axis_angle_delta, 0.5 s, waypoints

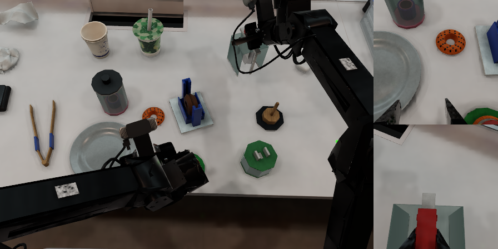R 571 -179 175, 65 25 -72, 36 -93 0, 16. L 271 80 109, 72 25 -65, 34 -94 2, 40. Camera 8 -6 737, 47 -1 -88, 1 -100 2

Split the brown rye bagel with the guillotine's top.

right position: -5.0 5.6 3.9; rotation: 0.36 -0.54 -0.76 0.4; gripper: 0.1
left position: 0.0 0.0 0.0; rotation: 0.00 0.99 -0.11 0.4; gripper: 4.0
